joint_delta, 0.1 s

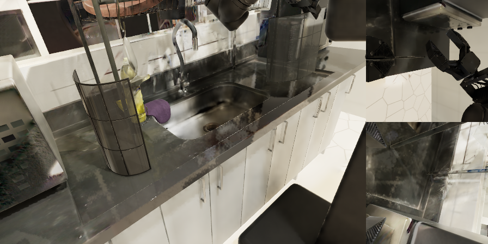R joints 34 -9 -60 -137 -4 39 75, 264 -452 278, 75 30 -60, 38 -93 1, 103. L joints -52 10 -68 -124 66 66 7, 199 -263 317, -10 -80 -59, -100 8 6, 4. Camera -272 788 462, 71 -47 -53, -60 -80 -10

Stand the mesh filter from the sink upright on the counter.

L484497468508469490482496
